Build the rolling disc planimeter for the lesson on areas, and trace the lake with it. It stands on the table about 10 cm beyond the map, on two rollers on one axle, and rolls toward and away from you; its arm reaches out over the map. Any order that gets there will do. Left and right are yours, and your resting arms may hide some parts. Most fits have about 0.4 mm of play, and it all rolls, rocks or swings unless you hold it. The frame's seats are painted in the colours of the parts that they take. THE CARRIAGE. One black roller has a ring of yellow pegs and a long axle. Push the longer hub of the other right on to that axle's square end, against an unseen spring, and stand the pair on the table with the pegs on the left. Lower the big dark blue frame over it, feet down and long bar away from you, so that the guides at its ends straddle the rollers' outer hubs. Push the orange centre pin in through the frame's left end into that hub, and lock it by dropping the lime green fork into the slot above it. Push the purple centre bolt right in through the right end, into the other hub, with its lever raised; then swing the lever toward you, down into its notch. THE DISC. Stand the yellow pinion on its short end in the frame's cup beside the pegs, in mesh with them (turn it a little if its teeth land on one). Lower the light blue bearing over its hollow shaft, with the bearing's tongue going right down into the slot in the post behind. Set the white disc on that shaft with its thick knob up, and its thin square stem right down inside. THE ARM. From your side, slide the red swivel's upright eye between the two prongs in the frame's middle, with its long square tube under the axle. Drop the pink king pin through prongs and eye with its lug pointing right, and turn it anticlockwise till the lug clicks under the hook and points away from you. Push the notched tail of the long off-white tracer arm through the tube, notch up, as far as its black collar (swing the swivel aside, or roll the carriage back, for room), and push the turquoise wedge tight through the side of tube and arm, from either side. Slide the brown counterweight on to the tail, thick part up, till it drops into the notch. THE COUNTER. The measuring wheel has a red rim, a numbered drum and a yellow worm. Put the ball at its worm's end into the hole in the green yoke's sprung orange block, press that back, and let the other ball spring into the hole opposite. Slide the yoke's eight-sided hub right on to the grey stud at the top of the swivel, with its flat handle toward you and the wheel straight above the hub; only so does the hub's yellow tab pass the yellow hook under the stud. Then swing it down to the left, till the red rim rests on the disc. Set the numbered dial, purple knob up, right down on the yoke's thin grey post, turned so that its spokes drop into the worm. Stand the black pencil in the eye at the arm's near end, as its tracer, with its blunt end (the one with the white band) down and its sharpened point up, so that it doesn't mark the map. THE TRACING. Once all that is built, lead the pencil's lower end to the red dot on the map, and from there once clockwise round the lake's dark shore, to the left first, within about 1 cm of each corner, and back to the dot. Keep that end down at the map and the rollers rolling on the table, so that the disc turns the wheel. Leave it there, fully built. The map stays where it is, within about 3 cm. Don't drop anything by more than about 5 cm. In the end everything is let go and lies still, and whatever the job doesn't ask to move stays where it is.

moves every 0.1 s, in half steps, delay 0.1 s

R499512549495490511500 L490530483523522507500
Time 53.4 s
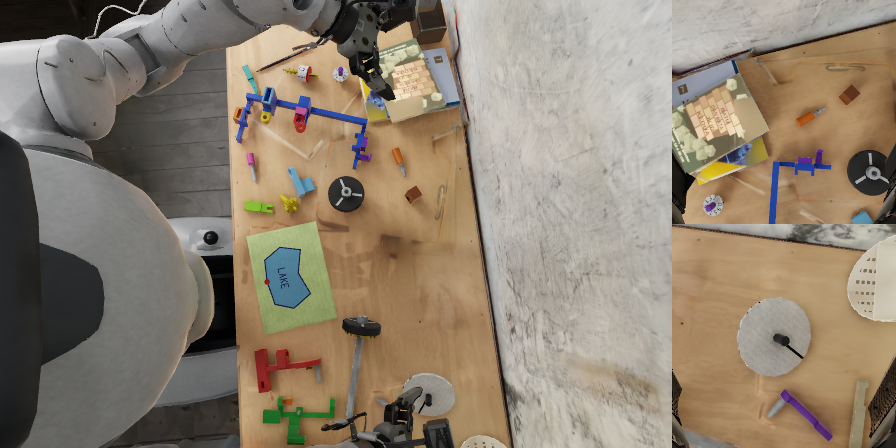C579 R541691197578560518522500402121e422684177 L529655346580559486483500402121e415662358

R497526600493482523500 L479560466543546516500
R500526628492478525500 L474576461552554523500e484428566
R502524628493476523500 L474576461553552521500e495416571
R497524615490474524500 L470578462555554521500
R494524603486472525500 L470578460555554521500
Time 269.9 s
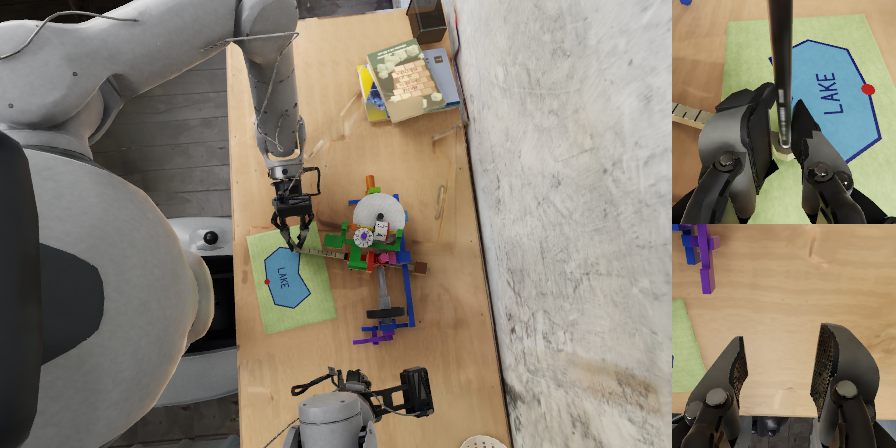C579 R512697209523597502514499401042e480569170 L478724277512528405401497487007e470628352

L510500502
L510500502
L508500502
L508500502
L508500502
L508500502
L508500502
L508500502
L508500502
L508500492
L509500481
L506498473
L503498472
L501498471
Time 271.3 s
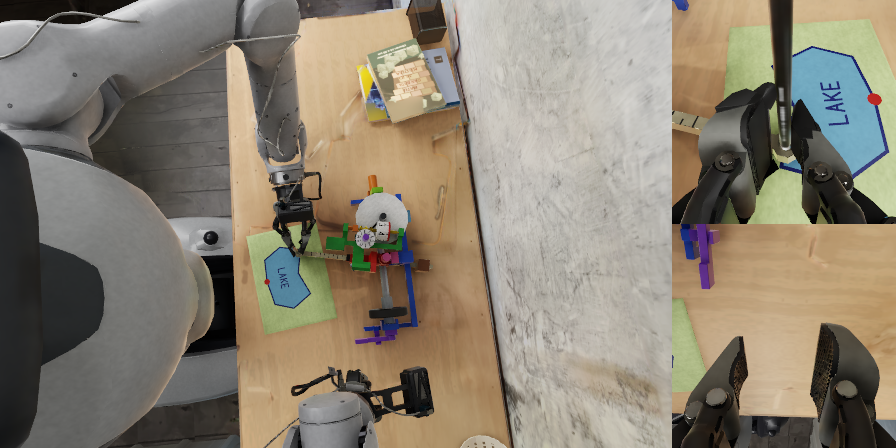C579 R512697209523597502514499401042e480569170 L479724274512528405401498486007e471629351

L499498469
L497498469
L497498470
L495498470
L495498470
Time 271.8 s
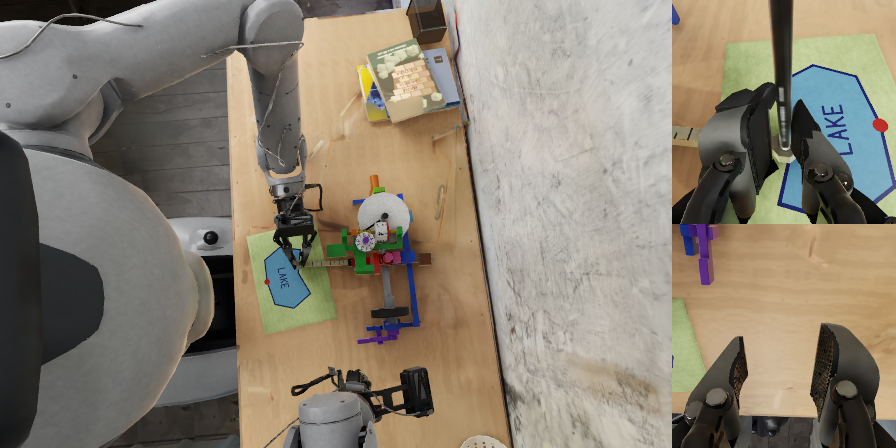C579 R512697209523597502514499401042e480569170 L479724267513529405401499486007e472629349

L501498471
L506498475
L510498476
L512498476
L514498475
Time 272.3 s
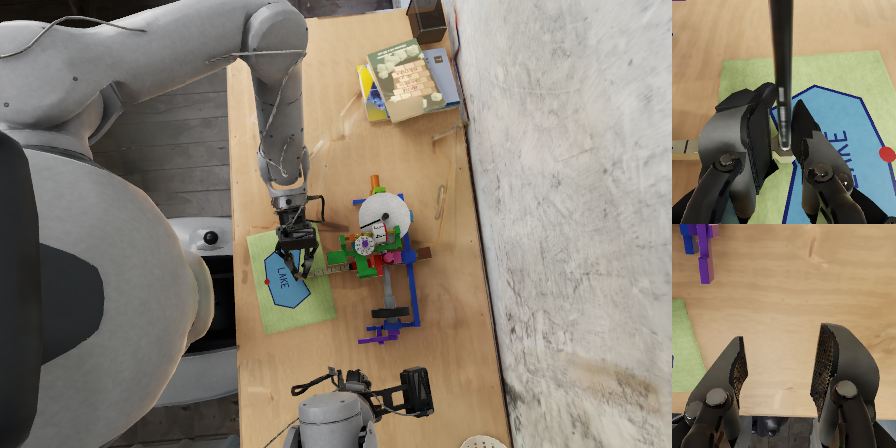C579 R512697209523597502514499401042e480569170 L481724261513528405401498486007e474630346

L514498475
L514498475
L516498477
L514498477
L516498477
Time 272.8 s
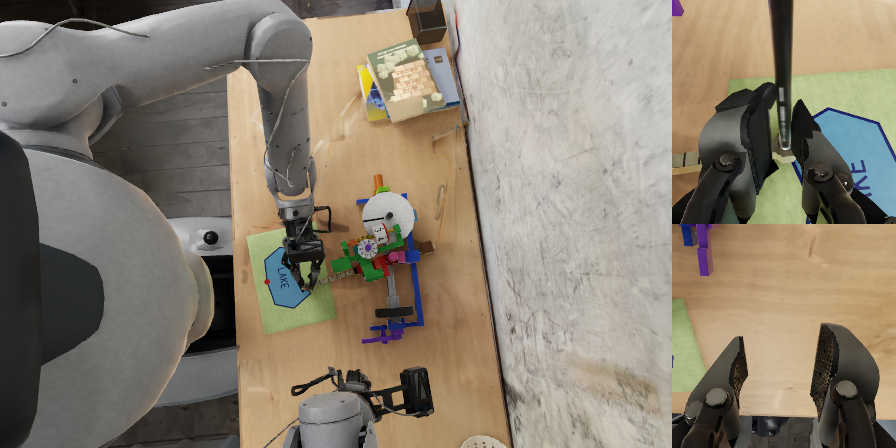C579 R512697209523597502514499401042e480569170 L484724255512528405401498487007e475631343

L510498486
L505498495
L492498492
L479498483
L471498477
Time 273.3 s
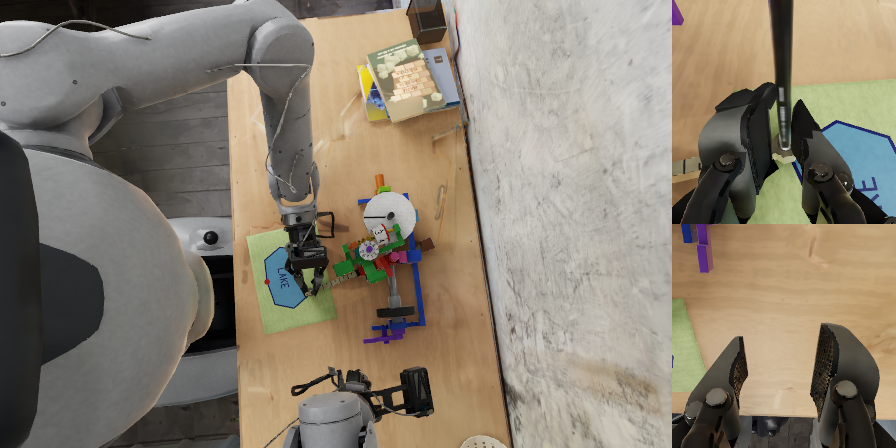C579 R512697209523597502514499401042e480569170 L485724252513528405401499486007e476632341

L465496475
L463496475
L465498475
L463496475
L463496475
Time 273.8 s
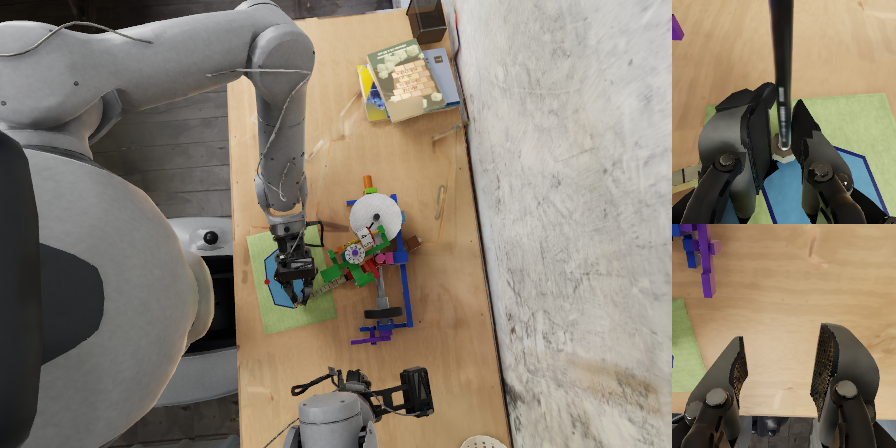C579 R512697209523597502514499401042e480569170 L479724247514529405401500486007e476633340

L462496487
L462496497
L464498504
L464498506
L462498505
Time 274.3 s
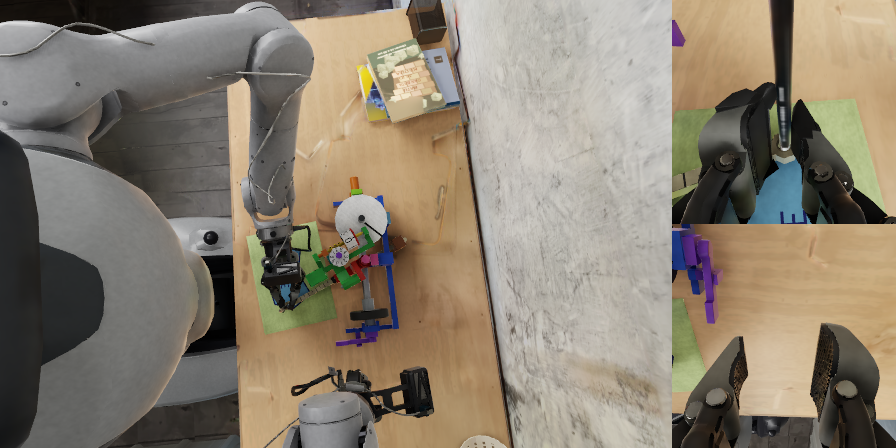C579 R512697209523597502514499401042e480569170 L473724245514529405401499486007e475635340

L461498507
L461498507
L462498505
L468496515
L473496527
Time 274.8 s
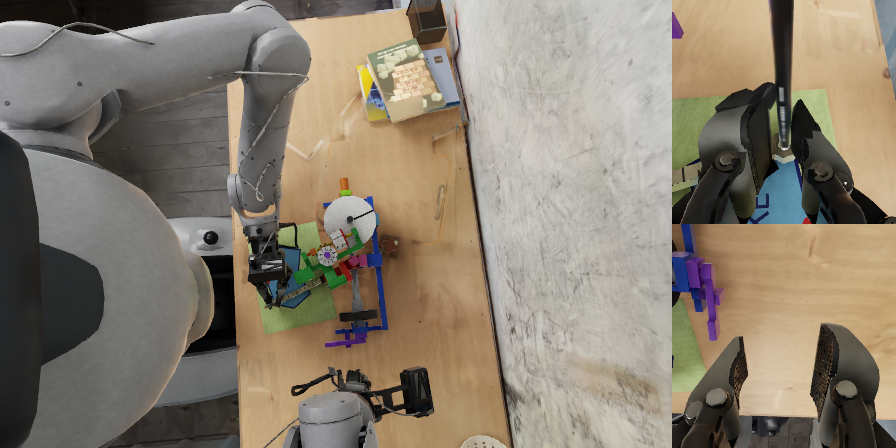C579 R512697209523597502514499401042e480569170 L466724247514529405401499486007e474636341

L480498532
L484498533
L484498533
L484498533
L484498533
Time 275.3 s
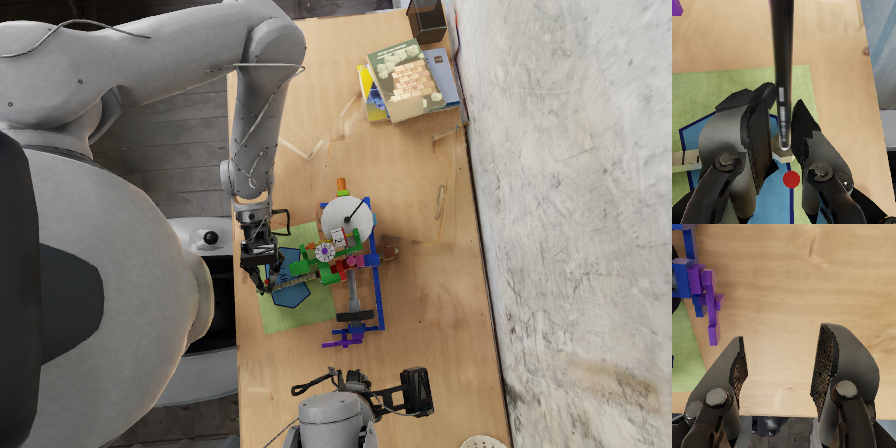C579 R512697209523597502514499401042e480569170 L461724255513528405401499486007e472635345

L484498533
L489498520
L494498509
L495496503
L496496501
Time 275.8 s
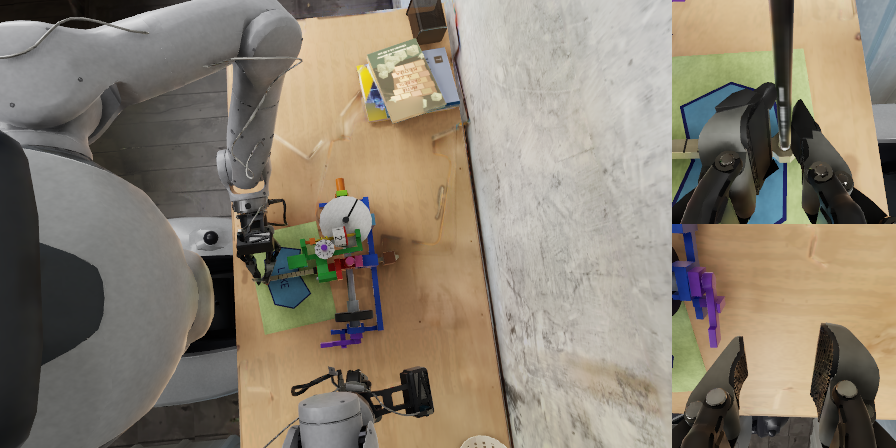C579 R512697209523597502514499401042e480569170 L460724259513528405401499486007e471634348

L496496501
L496496499
L496498499
hold
hold
hold
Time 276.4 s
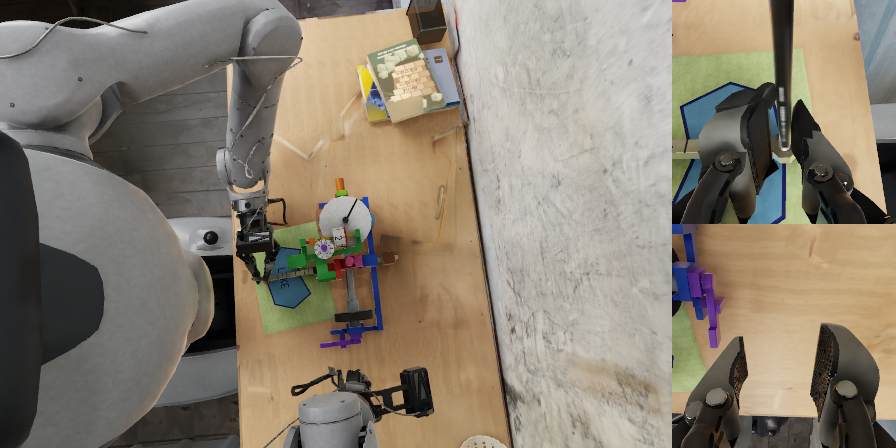C579 R512697209523597502514499401042e480569170 L460724260513528405401499486007e471634348

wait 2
L499500498
L497502495
L497502493
L502502492
L503502495498498500514
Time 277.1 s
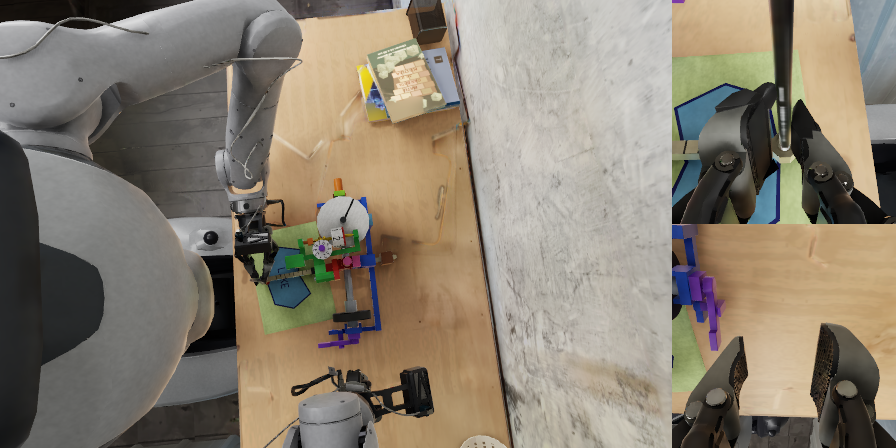C579 R512697209523597502514499401042e480569170 L459724259512528405401498487007e471634348

L503500497498498500508
L504500499500500500505
L506500499
L506500499
L504500499
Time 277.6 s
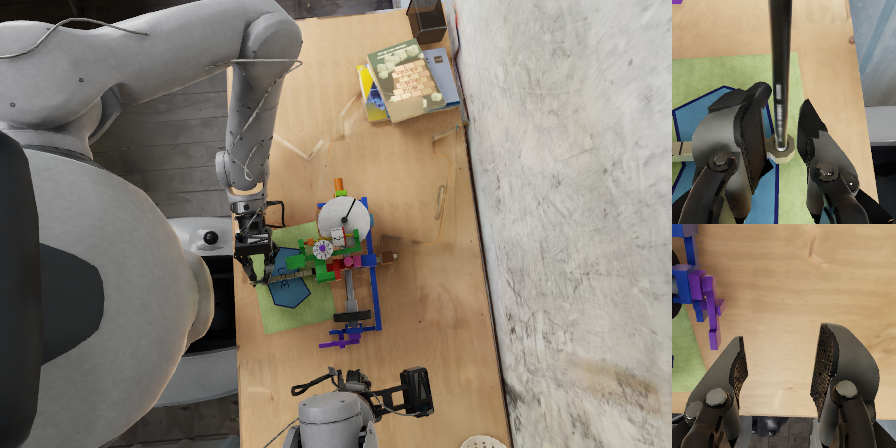C579 R512697209523597502514499401042e480569170 L459724259512527405401498487014e471635348

L502498511500500500519
L499494522500500500519
L497494530500500500520
L495492528500500500510
L493486537502500500505
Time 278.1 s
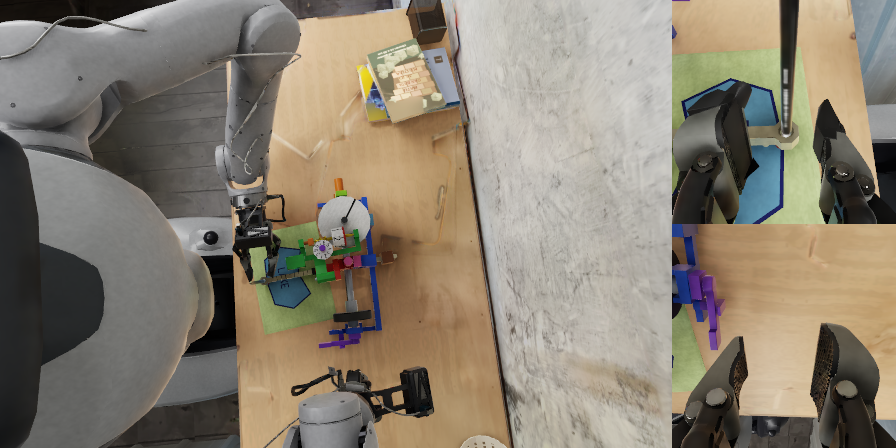C579 R512697209523597502514499401042e480569170 L459723262513527405401498486037e470633350

L492478550
L492472560
L493470562
L495482538
L499496514
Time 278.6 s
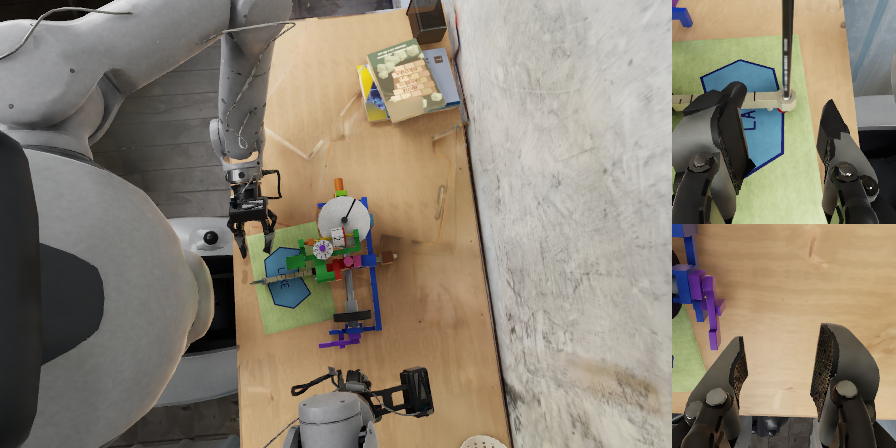C579 R512697209523597502514499401042e480569170 L457718274513528405401498486040e468626356

hold
hold
hold
hold
hold
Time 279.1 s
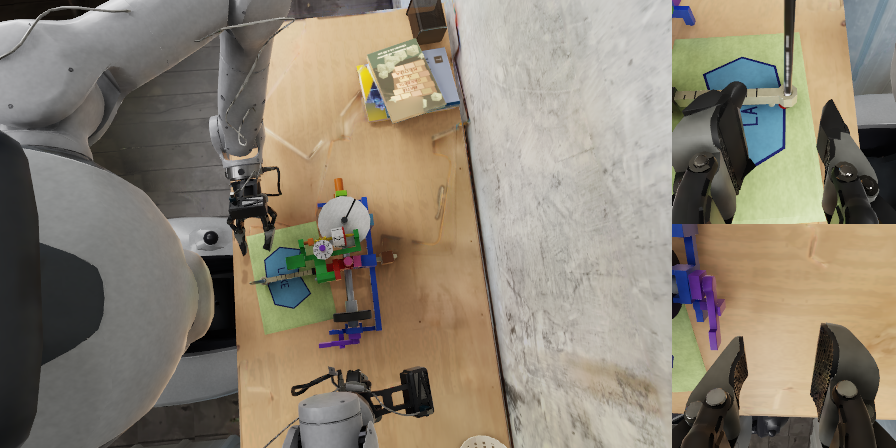C579 R512697209523597502514499401042e480569170 L457717275513528405401498486040e468625357

hold
hold
hold
hold
hold
